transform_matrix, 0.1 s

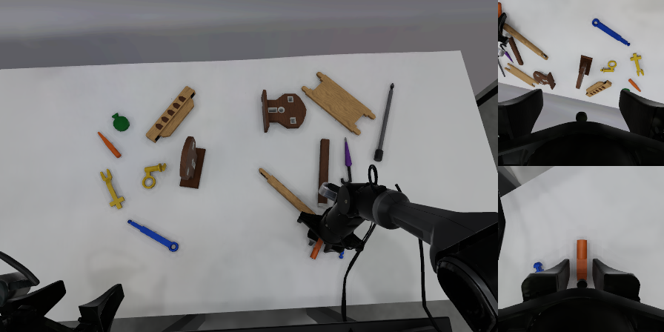R 237 -145 15, -26 14 -96, 47 88 0, 29. L 156 240 309, 54 -27 -80, 6 96 -28, 89. Camera 177 18 774, 31 -1 -95, -3 -100 0
right matrix: -0.841 0.475 -0.259 0.237 0.452 0.880 0.145 -0.145 0.296 0.005 -0.955 0.015; gripper: 0.029
left matrix: -0.839 0.060 0.540 0.156 -0.102 0.958 -0.266 0.240 -0.534 -0.279 -0.798 0.309; gripper: 0.089

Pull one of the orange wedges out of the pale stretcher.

right matrix: -0.842 0.475 -0.257 0.237 0.452 0.880 0.145 -0.145 0.295 0.006 -0.955 0.015
left matrix: -0.929 -0.014 0.369 0.188 -0.119 0.957 -0.264 0.200 -0.349 -0.289 -0.891 0.297; gripper: 0.077
